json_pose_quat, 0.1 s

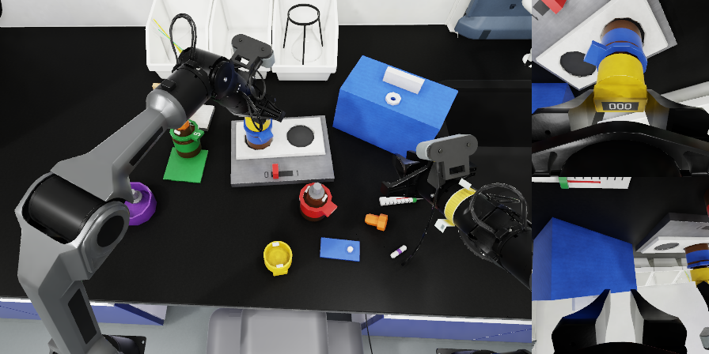R 340 -208 137, 82 31 -48, -30 95 9, 22. L 459 68 136, 43 -24 -87, 49 87 0, 52. Camera -9 4 697, 48 6 -87, 4 -100 -4
{"right": {"position": [0.340, -0.208, 0.137], "rotation": [0.497, -0.111, 0.853, 0.116], "gripper": 0.022}, "left": {"position": [0.459, 0.068, 0.136], "rotation": [0.248, 0.247, 0.935, -0.064], "gripper": 0.052}}

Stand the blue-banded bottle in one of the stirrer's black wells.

{"right": {"rotation": [0.497, -0.110, 0.853, 0.115]}, "left": {"position": [0.467, 0.068, 0.153], "rotation": [0.296, 0.242, 0.922, -0.065], "gripper": 0.011}}
